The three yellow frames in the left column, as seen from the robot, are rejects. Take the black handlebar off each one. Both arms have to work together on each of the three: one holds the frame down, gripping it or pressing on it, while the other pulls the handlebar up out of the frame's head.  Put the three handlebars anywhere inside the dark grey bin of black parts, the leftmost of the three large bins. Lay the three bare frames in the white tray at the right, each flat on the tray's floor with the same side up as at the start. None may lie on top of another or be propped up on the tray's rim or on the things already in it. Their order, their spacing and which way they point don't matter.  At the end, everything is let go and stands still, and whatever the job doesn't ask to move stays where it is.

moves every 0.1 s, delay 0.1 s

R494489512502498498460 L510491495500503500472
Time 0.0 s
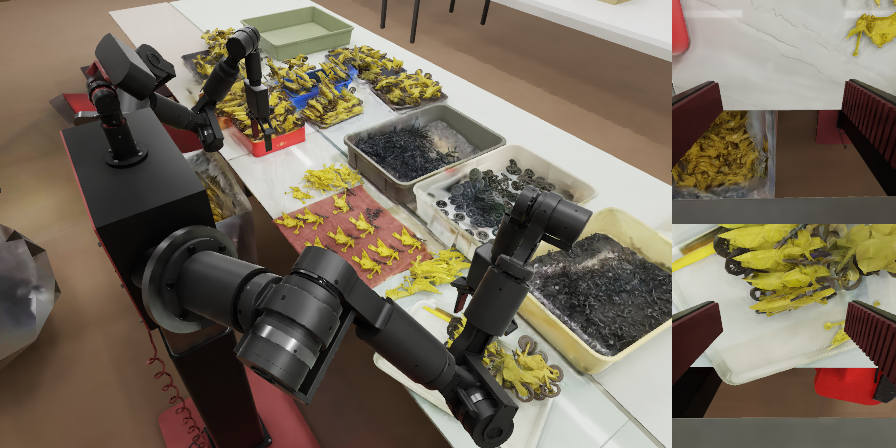C544 R581704384499600500556500417087e558672339 L442704563499600500555501417087e398675563

R487480523504496497460 L520481488500507500473
R491486516503496498460 L515486491500505499481e514487508
R497497505501498500460e503496498 L505495497e499492508
R499501500500500501463e503498494 L500499500500500500505
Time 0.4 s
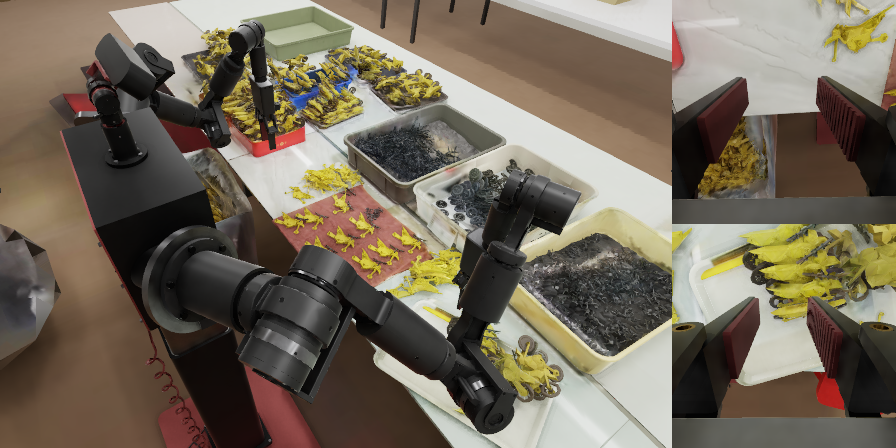C544 R579698391503600505559502419024e559671343 L447699560500600500550500414057e402672564

R499501499500500501477
hold
R499501499
hold
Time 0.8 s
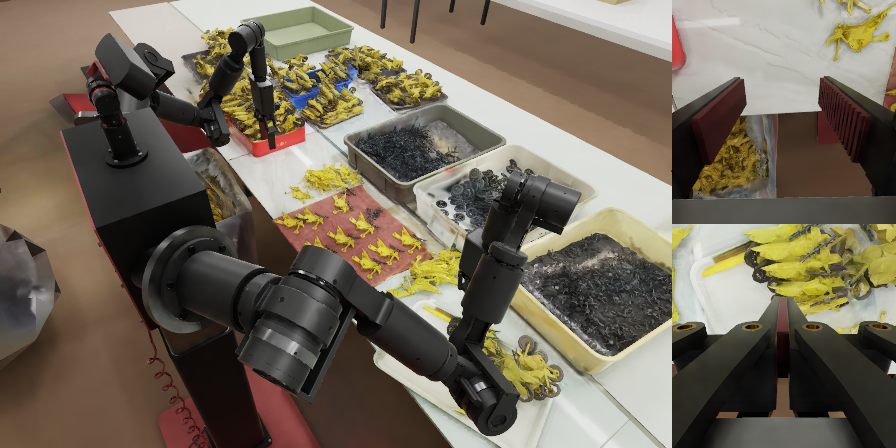C544 R578698390503600504559502419000e559670342 L447699560500600500551500414057e403672564

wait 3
L504501498499501500500e502499500
L515505491497503501500e508499498
L530510481496506501500e516498494
L545516471495509501500e524497491
L554520463494510501500e530495487
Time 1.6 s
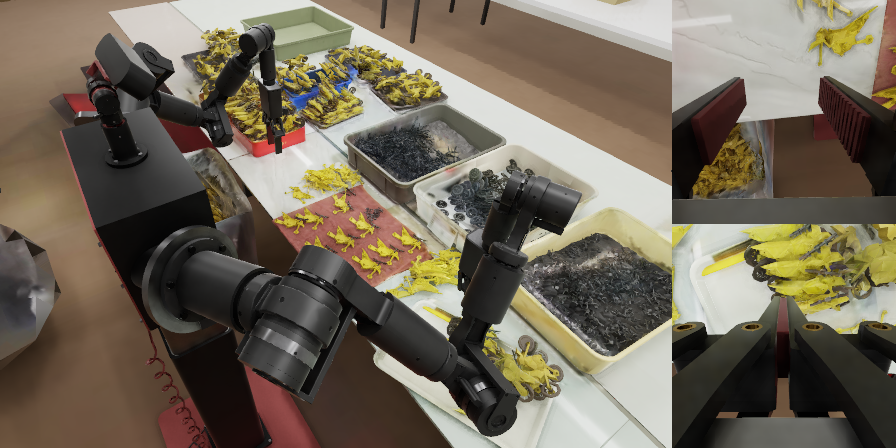C544 R578699390503600504559502419000e559670342 L458703553498600495544496410057e408671562

L560523459494510501500e534493485
L564526457496511501500e537490482
L565529457498511500500e539487480
L563530460499510500500e538485478
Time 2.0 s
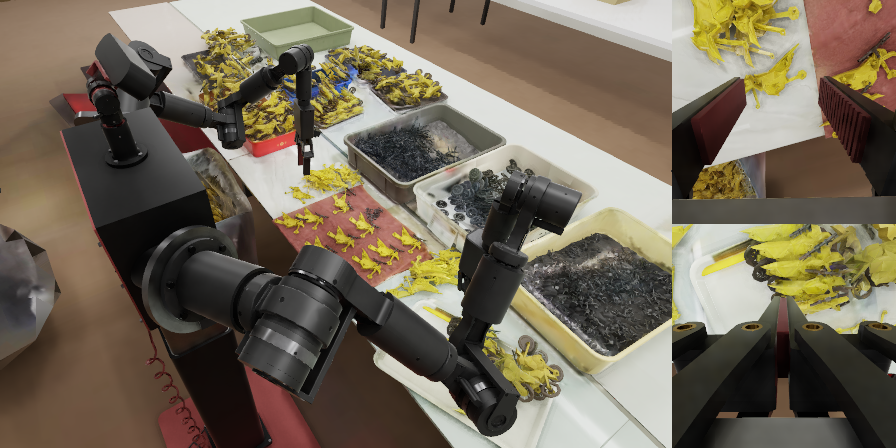C544 R578699390503600504559502419000e559670342 L485714536496599488528490405057e423667555

L560530466501509499500e537483477
L556528473504508498500e534482476
L551524481506507497500e531482477
L544519489506506497500e526483479
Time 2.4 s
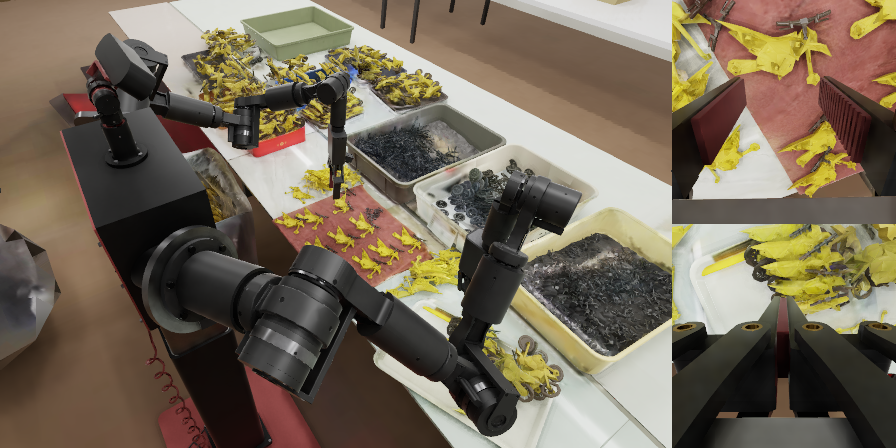C544 R578699390503600504559502419000e559670342 L508726524497600493516494401057e436660546

L537515495505505497500e521485482
L528510499505503497500e515488486
L517505500503502498500e509493491
L507501499e504497496
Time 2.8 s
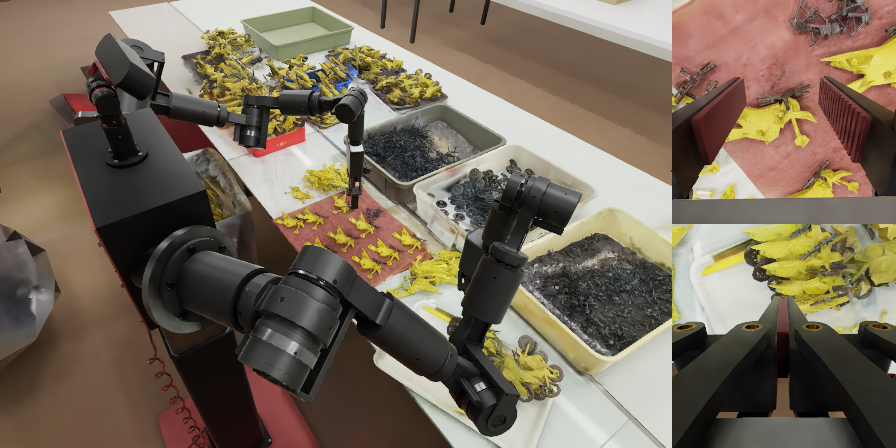C544 R578699390503600504559502419000e559670342 L520731523501600500510500401057e443656541

hold
hold
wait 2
R499501503e499500501
R498503512501499500500e498501505
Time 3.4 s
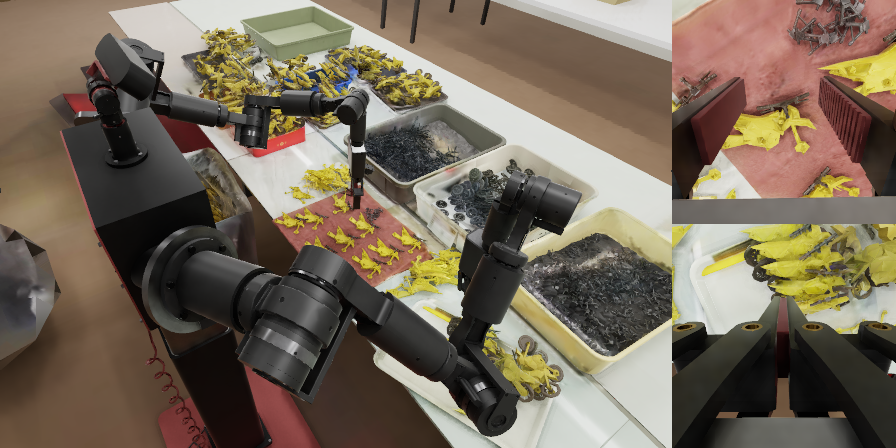C544 R578699390503600504558502419000e559670343 L521731523501600500510500401057e444655540

R496506524502499501500e497501510
R492509537503499502500e495501516
R487511548504498503500e493501521
R482513557505497503500e492500524
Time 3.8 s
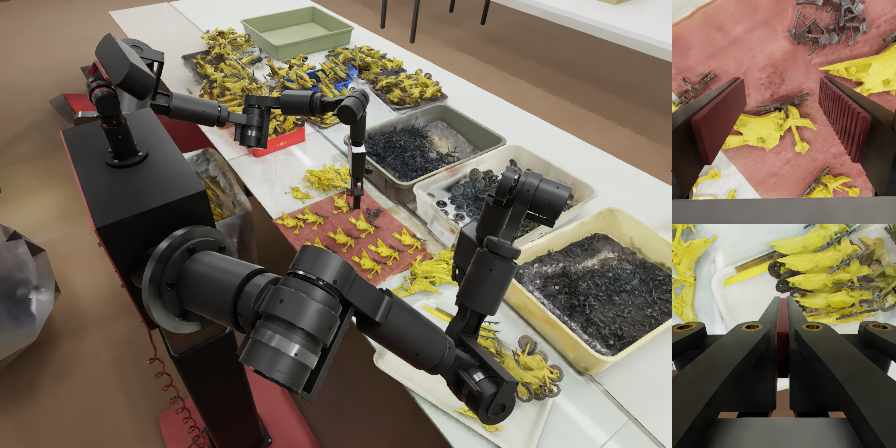C544 R576702404500600508559507420000e557670348 L521731523501600500510500401057e444655540

R477515565505496503500e490499528
R471516572505496502500e489497532
R464516576505496501500e487495534
R457517578505494501500e486493536
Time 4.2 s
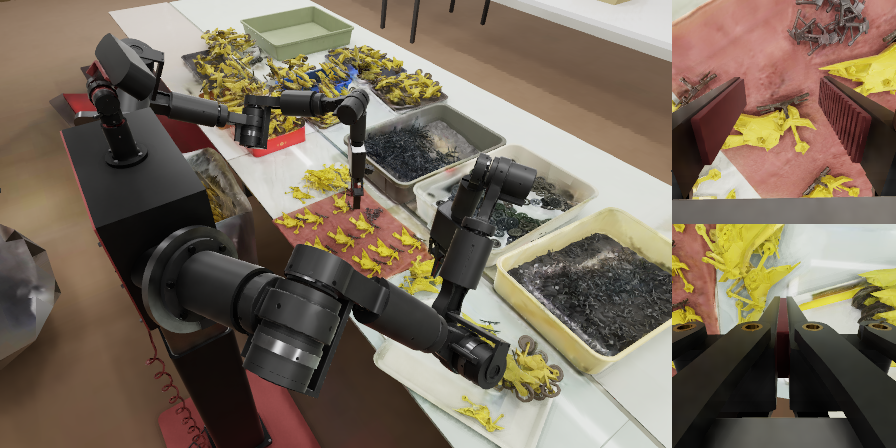C544 R564709434496599516562515423000e553669360 L521731523501600500510500401057e444655540

R451518578504494500500e485490537
R447518576504494498500e483487538
R444518573505493496500e482486537
R444518568505493494500e481484536
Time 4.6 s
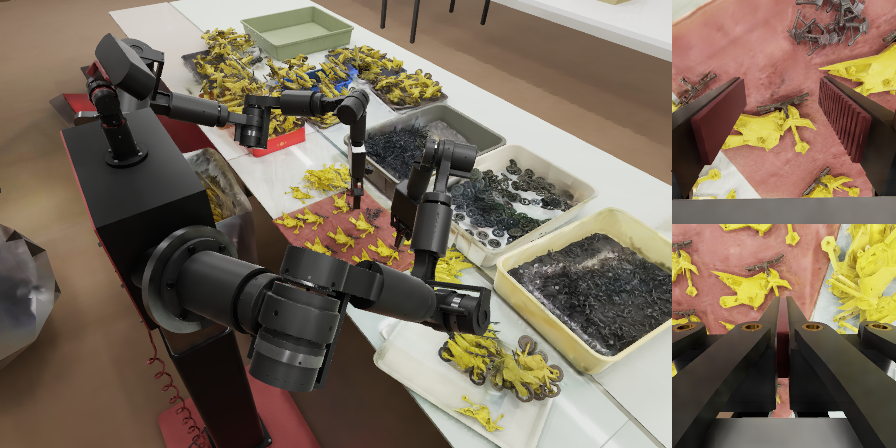C544 R543717467497597523568519430000e546665375 L521731523501600500510500401057e444655540

R445518563505493492500e480481536
R448517558505493491500e480479534
R452516554506492490500e480478532
R460515547507492488500e480478528
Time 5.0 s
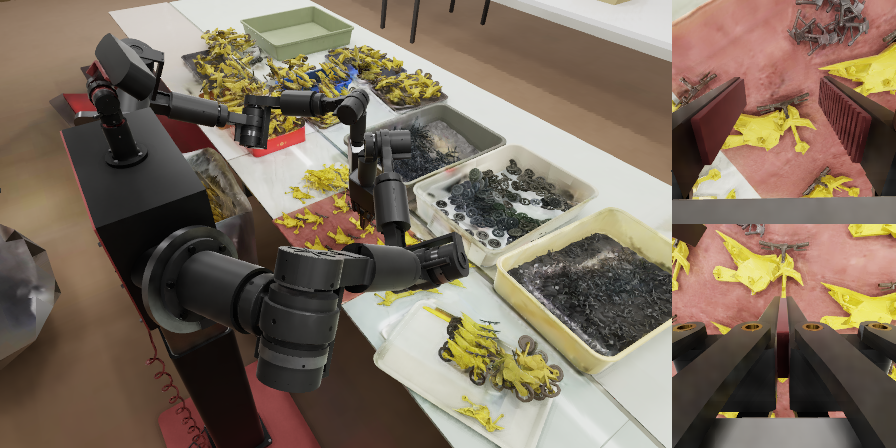C544 R522724492506595531577515437000e538657388 L521731523501600500510500401057e444655540

R466511544508492488500e481478525
R473508540508493488500e481478523
R480505537508493488500e482479520
R485501534508492488500e484480517
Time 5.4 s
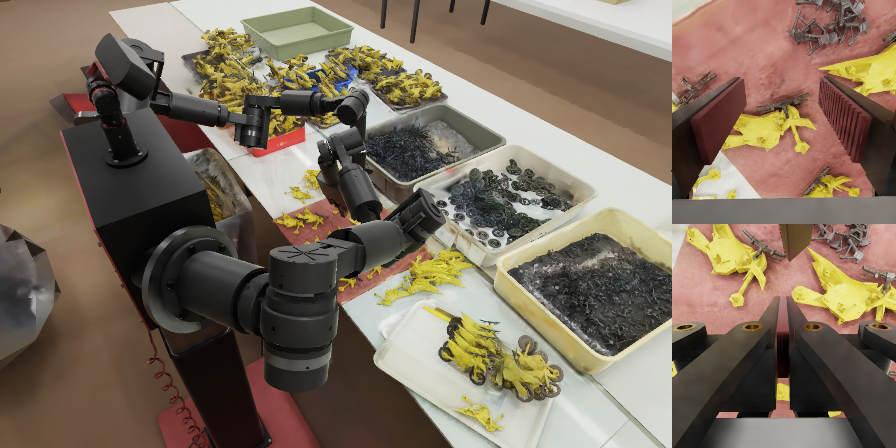C544 R510728509518588543584508447000e531648398 L521731523501600500510500401057e444655540

R490498530508493489500e486482514
R493496526507494491500e488484512
R495496521506495493500e490488509
R497496515504497494500e492491506
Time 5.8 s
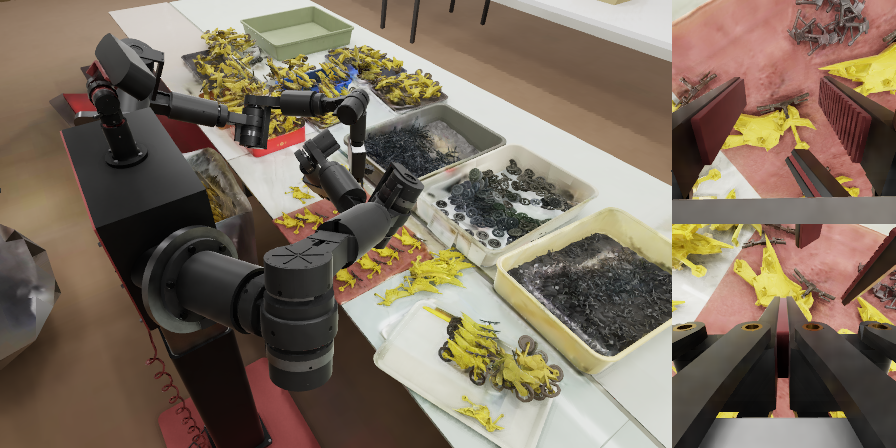C544 R506727520525581554589502455000e526642403 L521731523501600500510500401057e444655540

R499497508502498496500e495495504
R499498504e499498501
hold
hold
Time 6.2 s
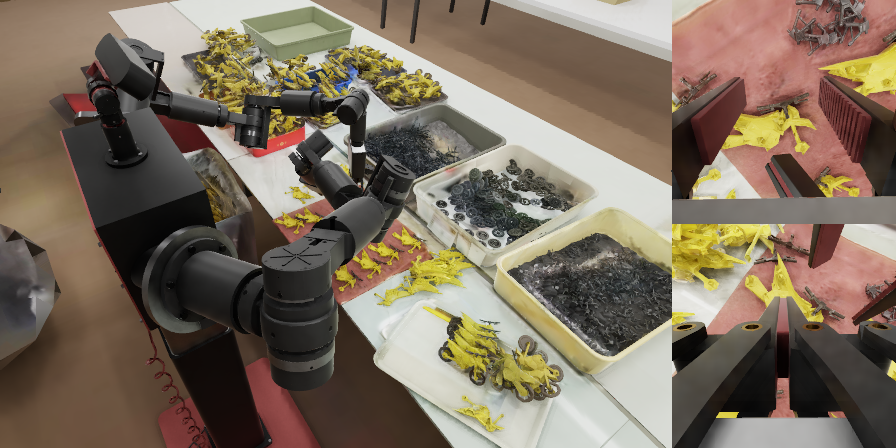C544 R506727522527579555590500456000e523641405 L521731523501600500510500401057e444655540

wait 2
R502507505e496503500
R506522514500499500500e487508502
R507524514e486509502
R503514505e493505501
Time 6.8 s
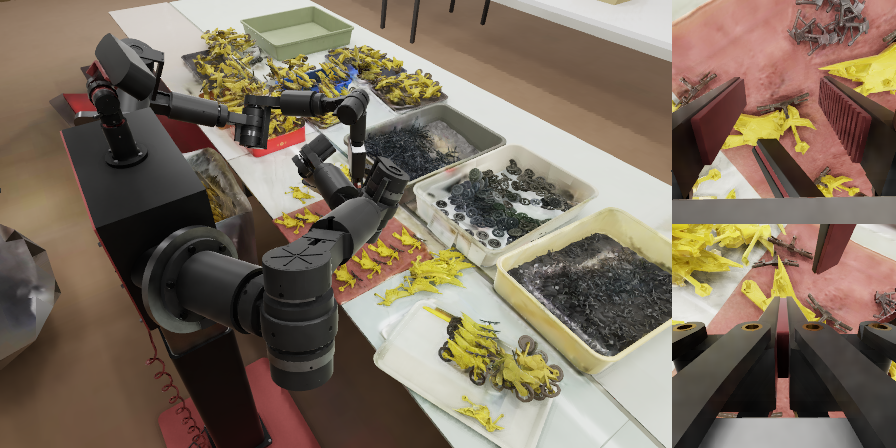C544 R509733527527578556590499457000e520642405 L521731523501600500510500401057e444655540

R502503501
hold
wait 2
L496505501e497504502
L488514504e490511506
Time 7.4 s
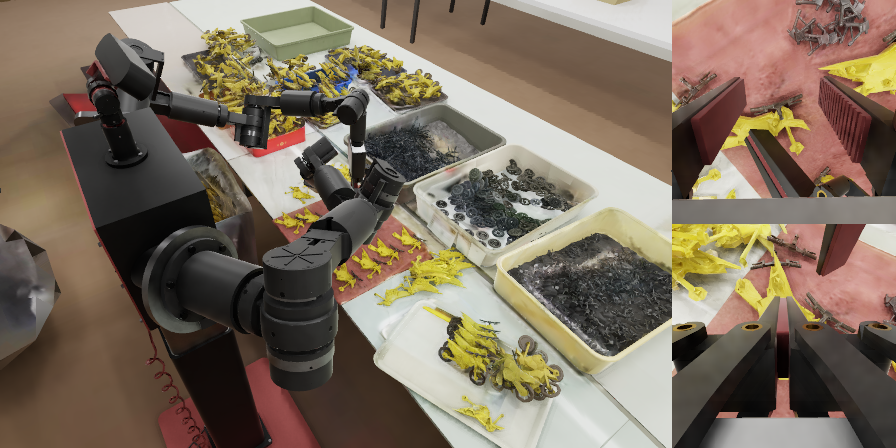C544 R508733528527578557590500457000e519643406 L521731523501600500510500401057e443656541

L486516505e488512507
L492509503e494506503
L498503501
hold
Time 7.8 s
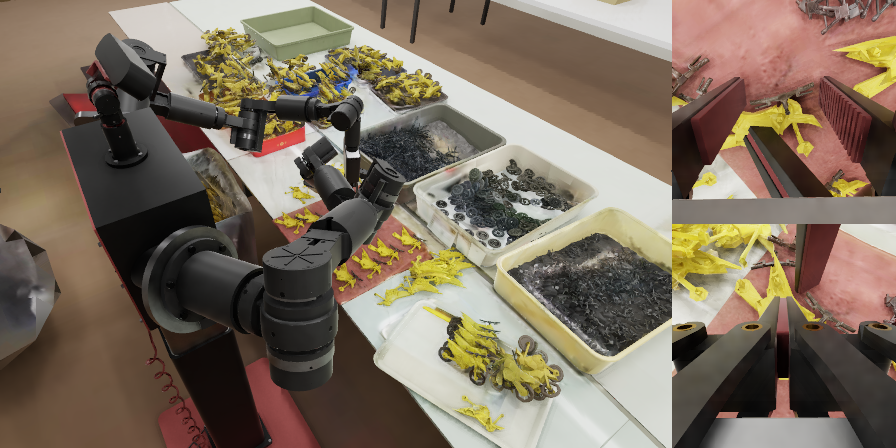C544 R508733528527578557590500457000e519643406 L517736524501600500510500400058e440659542

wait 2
L500499500
L500497500
L499498500500501501480
L500499500500501500480
L500500500500500500486
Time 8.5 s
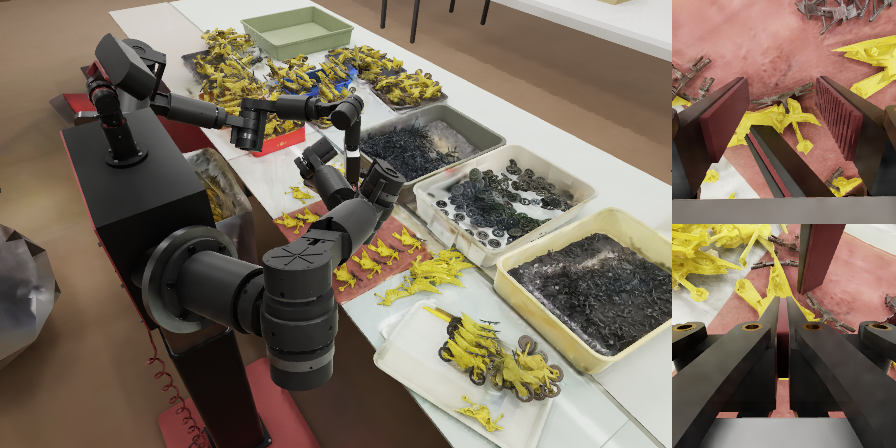C544 R508733528527578557590500457000e519643406 L517735524500600500509500400049e440659542

L500500500500500500490
L500500500500500500490
L500500500500500500490
L500497500
L500495500
L501492500
L500491500
L500492500
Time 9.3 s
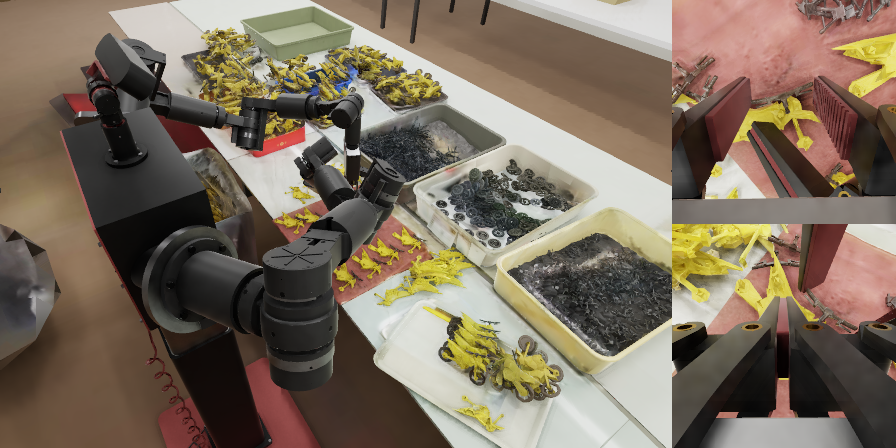C544 R508733528526578557590501457000e519642406 L517733524500600500509500400049e441657542

R500493499 L500480500
R500485499 L500468500
R500489500 L502478500
R501496501 L501494500
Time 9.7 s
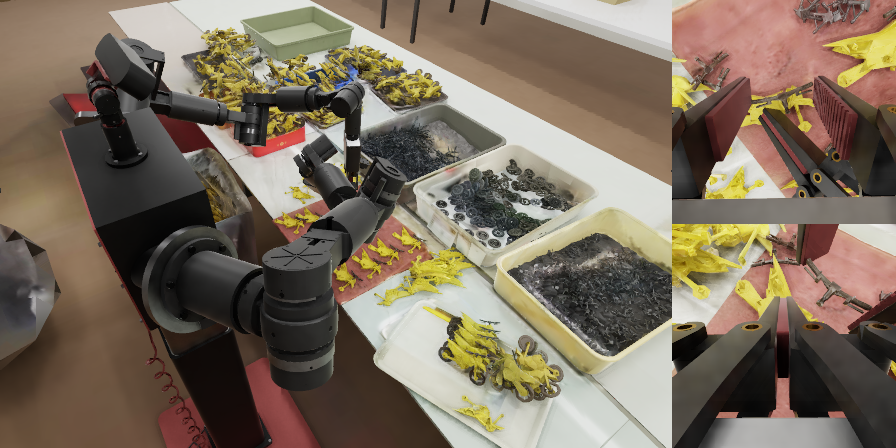C544 R508730527527578556590500457000e519642406 L517723524501600501509500400049e442655543

hold
hold
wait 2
L510489511502497493490
L519478521505494485490
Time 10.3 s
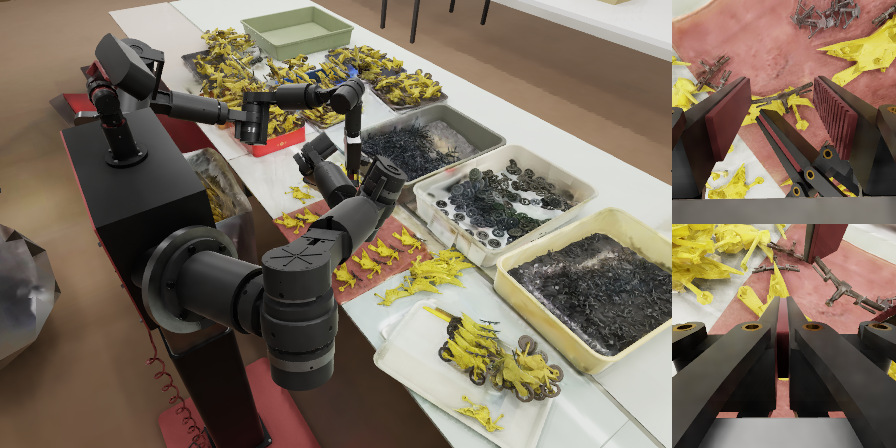C544 R508730527527578556590500457000e520641406 L518722525504600501511501401049e441654545

L524470529505493483490
L527465534505493483490
L529463536506493482490
L529463535506494482490
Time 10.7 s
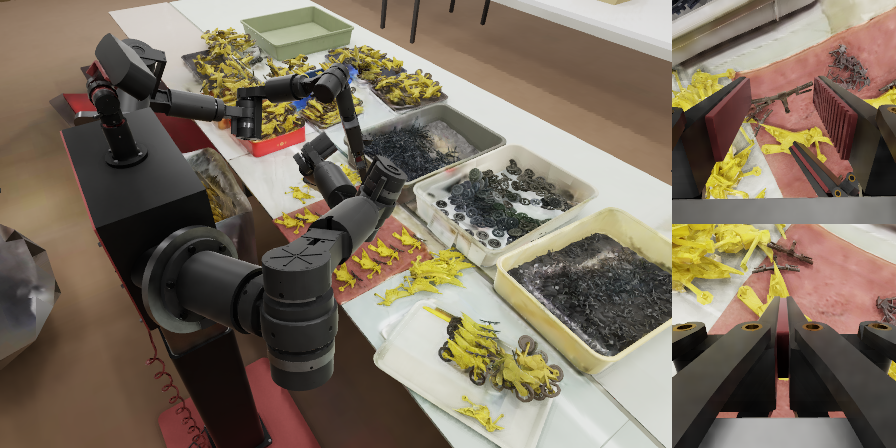C544 R508730527527578556590500457000e520641406 L530708538529595511522505403049e436655552

L515480520503497491490
L503495507
L500499500
hold
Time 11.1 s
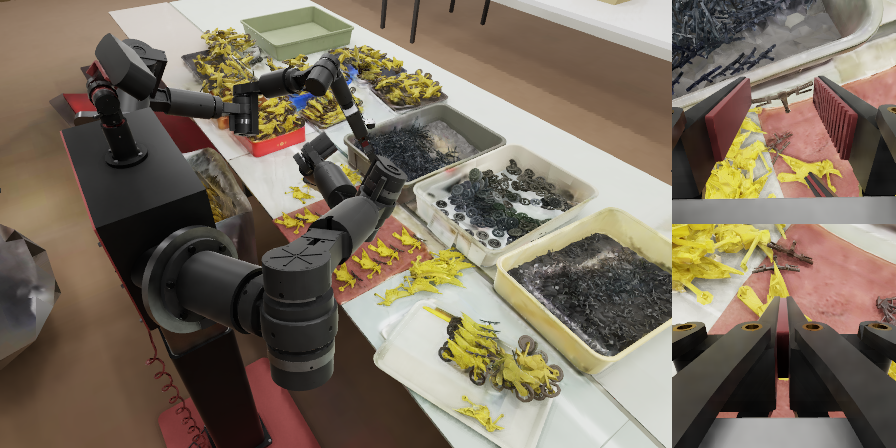C544 R508730527527578556590500457000e520641406 L534702544538592514526504404049e433654556

hold
L503501502500499499490e499501500
L513503508499497496490e499502500
L525506516499495494490e499503499
L534509524500493492490e500504497
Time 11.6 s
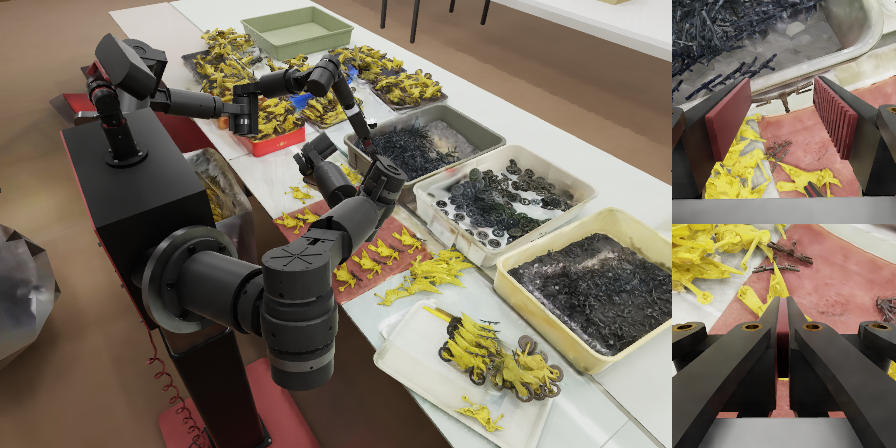C544 R508730527527578556590500457000e520641406 L540703547541590515529503404049e433655555

L541511532501492489490e499506497
L543513539502492488490e497507497
L542513545503492487490e497507497
L540513549504493487490e497508497
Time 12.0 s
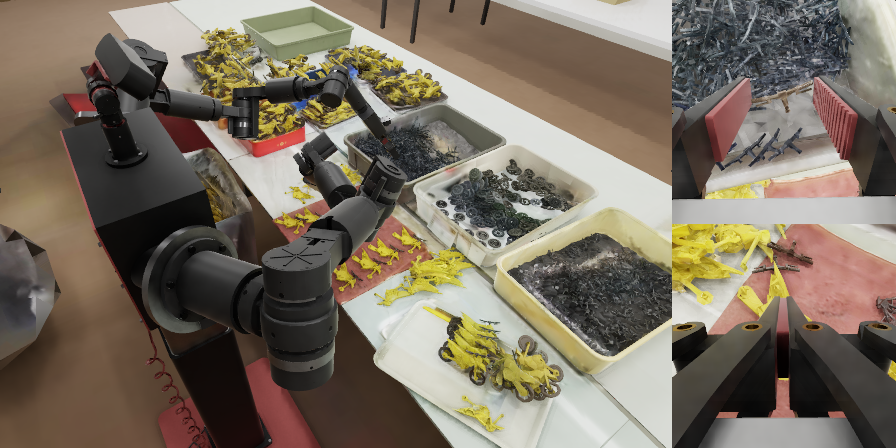C544 R508730527527578556590500457000e520641406 L558707563555580523541498409049e432657554

L535513550505495488490e498507496
L530512547506496489490e498507496
L523512542506497491490e498507496
L517512536506499492490e498506497
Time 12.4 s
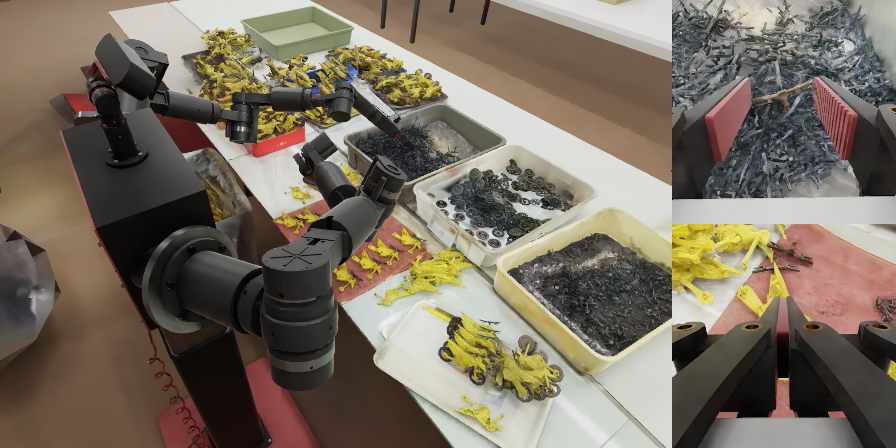C544 R508730527527578556590500457000e520641406 L572711583566568533546498411049e431660553

L513509529505500493490e497506498
L508507521504500496490e499504498
L504505511e500502498
L501502503e500501500
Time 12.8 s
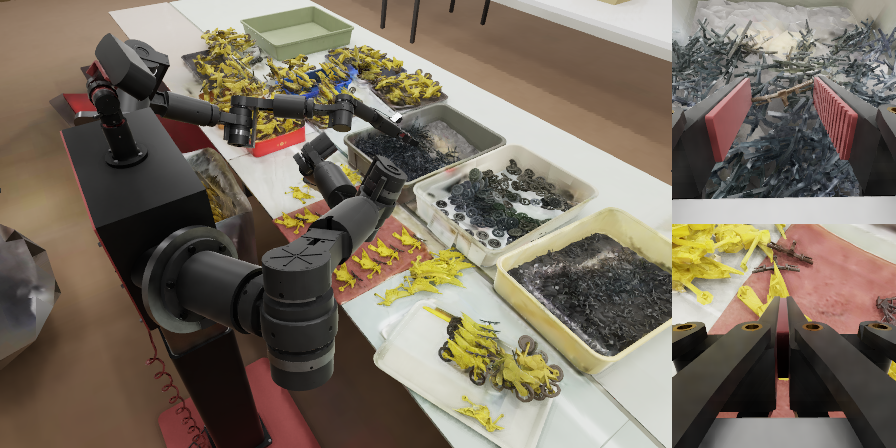C544 R508730527527578556590500457000e520641406 L575715592570561537546500411049e431662552

hold
hold
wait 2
R500499502499492501540
R500498504498486501540
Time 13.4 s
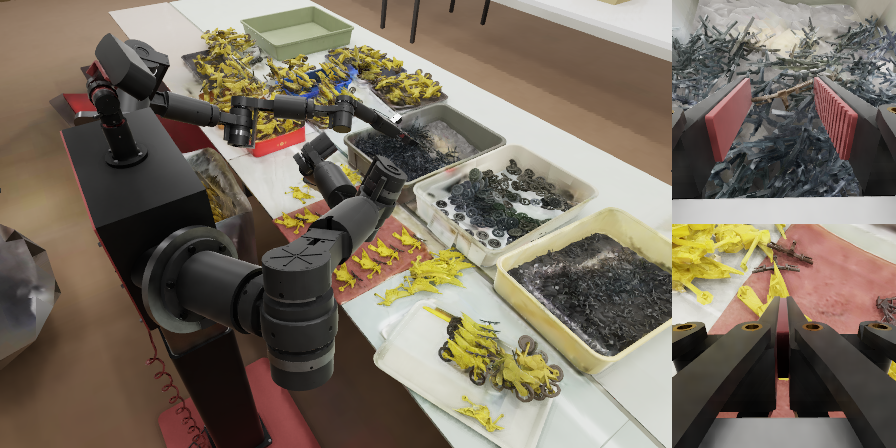C544 R507730527524579556593499463006e521641405 L575715592570562537546500411049e431662552

R502497504498486502540
R502497504497485501526
R501497504497485502512
R501496505498486502505
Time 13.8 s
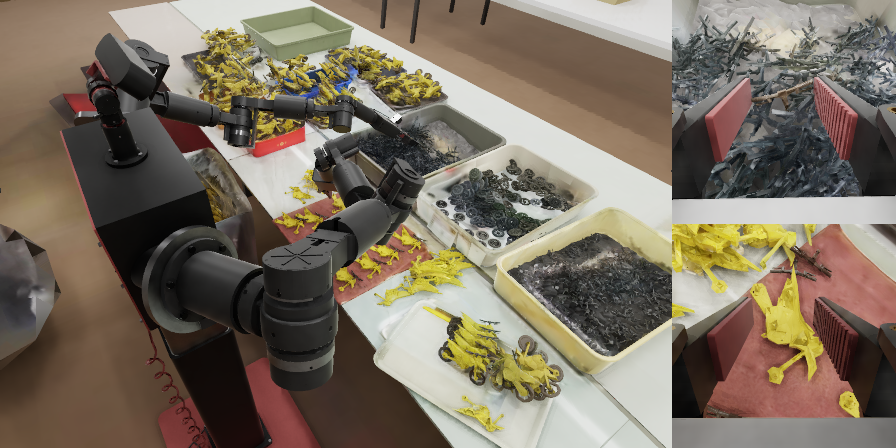C544 R506728529509582557599499487051e527640403 L575715592570562537546500411049e431662552

R502498503499493502500
hold
hold
hold
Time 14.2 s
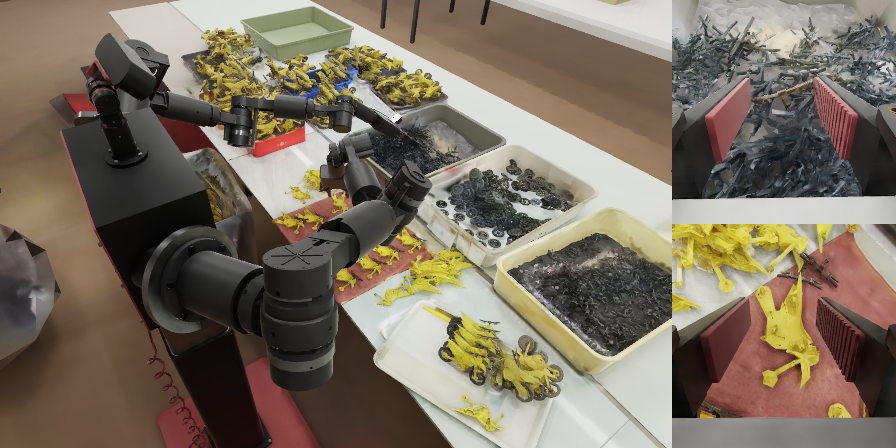C544 R507728529504582557600500493051e529640402 L575715592570562537546500411049e431662552

hold
R502506500500501499500 L500500500500501500514
R502511500 L500500500500501500511
R502514500499501500500 L500500501500500499508
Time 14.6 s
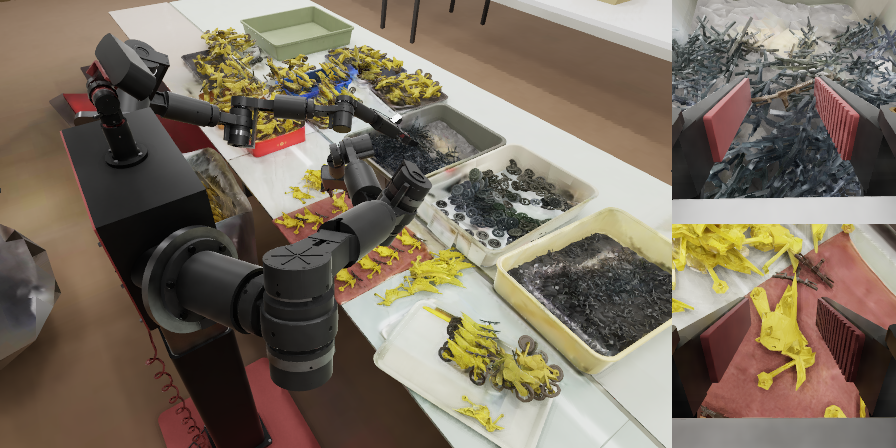C544 R508730530505582557600500491051e528641402 L575715592570562536546501411057e431662552

R501512500
R501509500
R500508500
R499506500
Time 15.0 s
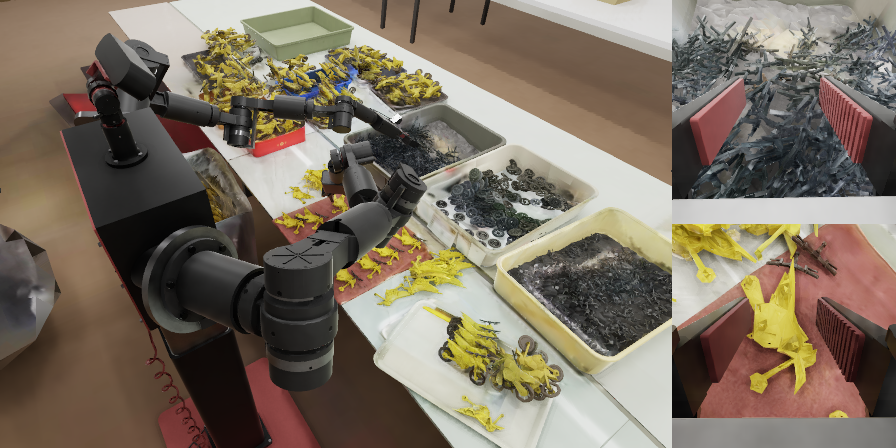C544 R509734530505583556600500491051e526642403 L575715592570561536546500411058e431662552

R499503500
hold
hold
R500500500500500499472
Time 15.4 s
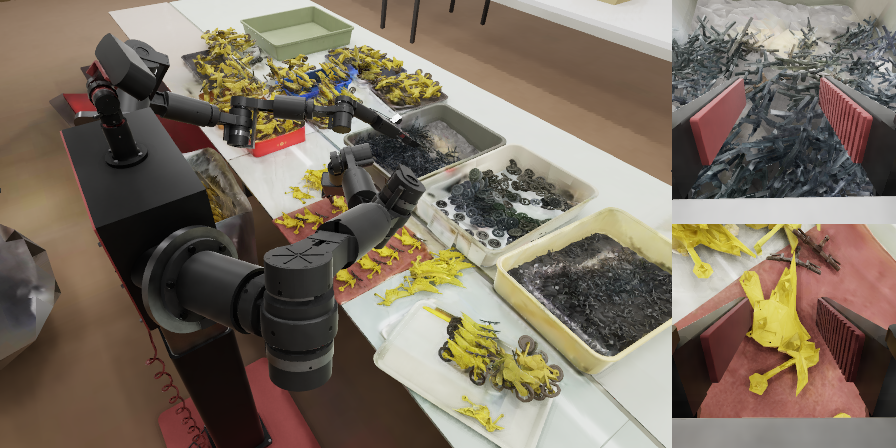C544 R509735530505583556600500491051e526643403 L575715592570561536546500411058e430662552

R500500500500501499472
R499500500500500500481
R500500500500500500484
R501499500500501500484
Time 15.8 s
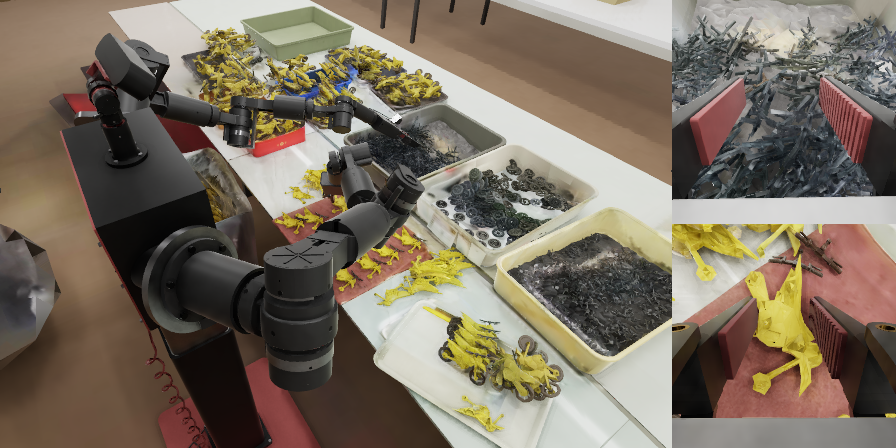C544 R509735530506583556600500491040e526643403 L575716592570561536546500411058e430662552

R500500500500500500484
R501485498 L499488498499499502500
R502471495 L497476497498499503500
R506464485500491500490 L492468491497498503500
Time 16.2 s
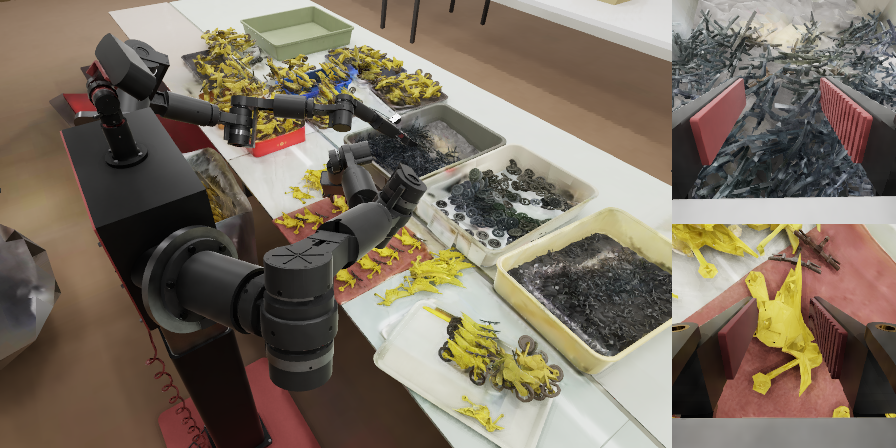C544 R509730528506583555600500490040e531641400 L574712592568563536546501411058e431661553

R509463475500483500490 L487465486497498503500
R512465467500482500490 L482469481498499503500
R515468464501483500490 L479471478498499503500
R514469464500483501490 L478473478498499503500
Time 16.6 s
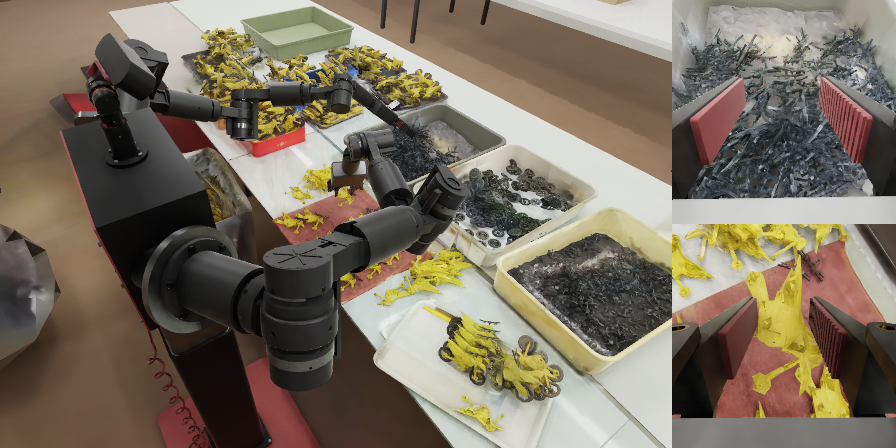C544 R512715516491583556598499518041e547636391 L567698584564568535548500413058e431658556

R514469464500482501490 L478473478498499503500
R516469464500483501490 L478473477497499503500
R514470464499483500490 L478473478497499503500
R514469464499483501490 L479473478498499503500
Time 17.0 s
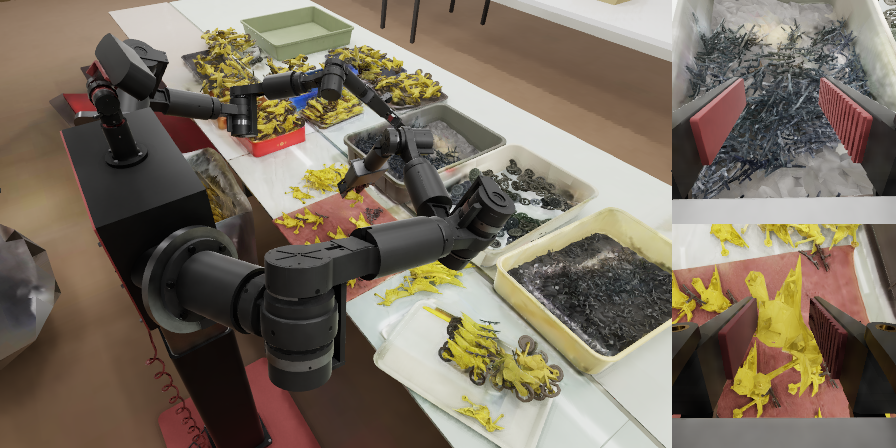C544 R516703501476583550589499545041e560631379 L557688575560573534550499414058e431656557

R513468464500483501490 L478473477498499503500
R509481480500491501490 L488484486
R504495496 L498495496
hold
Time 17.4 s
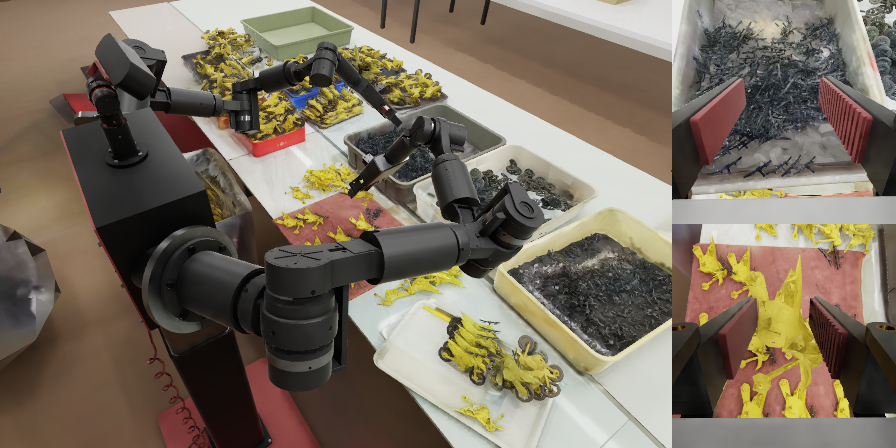C544 R520694492468583546581499558041e566628372 L552680568559574533550498414058e432653557

hold
R501501497e501501498
R504505492499498500490e502504495
R508510484499495499490e503509491
